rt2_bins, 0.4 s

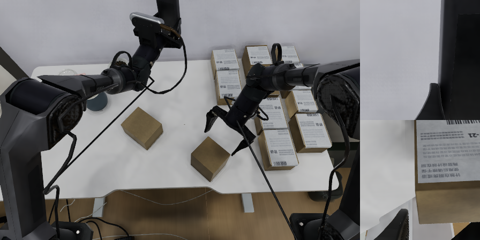R 264 -113 145, -36 40 -84, -74 -67 0, 99. L 567 33 343, 90 -43 7, -43 -90 0, 62. Camera -1 3 770, 48 1 -88, -3 -100 -3

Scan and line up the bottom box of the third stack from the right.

0 118 137 93 127 129 128 0 128 128 128 128 128 128 141
